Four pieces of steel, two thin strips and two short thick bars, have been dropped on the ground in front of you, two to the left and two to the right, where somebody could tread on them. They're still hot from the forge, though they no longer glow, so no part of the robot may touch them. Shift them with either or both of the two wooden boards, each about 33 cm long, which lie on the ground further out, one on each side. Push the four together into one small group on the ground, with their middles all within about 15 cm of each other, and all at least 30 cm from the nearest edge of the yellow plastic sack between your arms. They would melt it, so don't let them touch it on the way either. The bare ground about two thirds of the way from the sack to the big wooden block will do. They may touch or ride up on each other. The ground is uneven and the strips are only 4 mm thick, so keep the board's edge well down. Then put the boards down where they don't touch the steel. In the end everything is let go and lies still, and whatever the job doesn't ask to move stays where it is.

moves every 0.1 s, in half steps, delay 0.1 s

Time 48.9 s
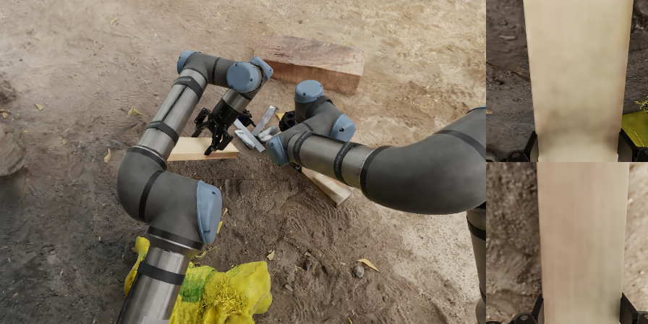C560 R549751387511598482581502558067 L459729394437562453558498419074

R502492496 L494508501508500497490
R502492496 L494506501508500497490
R502492496 L494506501508500497490
R502492498 L496506502508500497490
R502492498 L496506502508500499490
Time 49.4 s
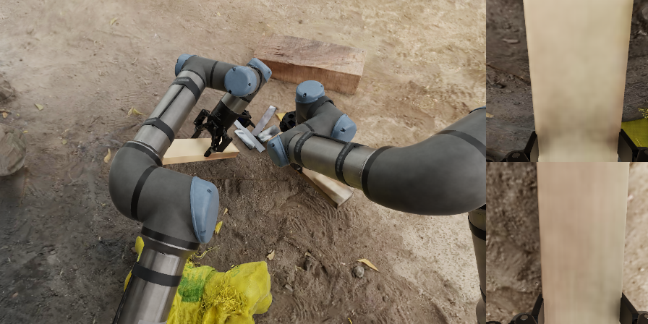C560 R550751386511598482581502558067 L459730393438565456558500419074

R502494498 L496506502508500499490
R502494498 L496506502508498499490
R500494498 L496506504508498499490
R500492498 L496506504508500497490
R500492498 L496506504508500497490
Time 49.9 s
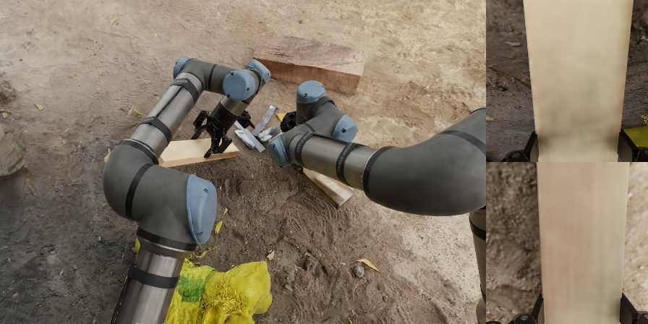C560 R550750386511598482581502558067 L459732393439568459558503419074

R500494498 L496504504506500499490
R500494498 L496500502
L496500502
L496498502
L496498504
